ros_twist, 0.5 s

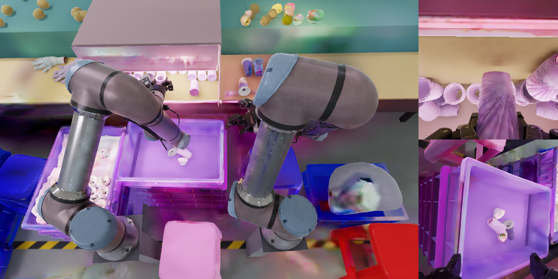R 458 -174 1, 8 63 -77, 0 77 63, 87. L 730 168 81, 95 -3 -32, 3 100 0, 49. Camera -150 -45 937, 51 -1 -86, -6 -100 -2

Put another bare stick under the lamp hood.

right_twist: {linear: {x: 0.000, y: 0.000, z: 0.000}, angular: {x: 0.00, y: 0.00, z: 0.00}}
right_gripper: {position: 0.087}
left_twist: {linear: {x: -0.014, y: 0.000, z: 0.000}, angular: {x: 0.00, y: -0.01, z: 0.00}}
left_gripper: {position: 0.073}
